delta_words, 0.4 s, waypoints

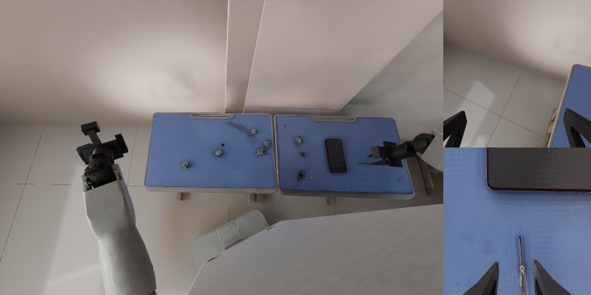R 649 898 270, -31 95 0, -1 0 100, 32. L -404 708 279, -39 60 69, 91 14 39, 89. Base. Head -26 70. Camera 975, 0 94 34, 100 0 0

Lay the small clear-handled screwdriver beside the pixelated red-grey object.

R right 41 down 19 near 10 ccw 3 tipright 3 open 1 B500500500
